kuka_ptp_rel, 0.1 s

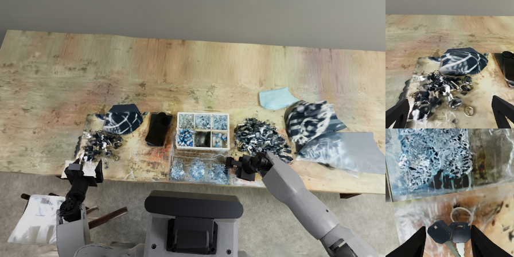R joints -8 -51 40 109 13 -38 60, 408 -191 21, 4 33 -94, 99 -11 0, 48. L joints -41 8 29 -127 19 21 19, 367 427 174, 94 -2 -34, -1 -100 3, 89. Camera 73 3 1331, 37 2 -93, 7 -100 1

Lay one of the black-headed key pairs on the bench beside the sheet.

R: PTP_REL {A1 0.24, A2 0.01, A3 -0.20, A4 0.21, A5 0.00, A6 -0.13, A7 -0.29}
R: GRIP(33.7)
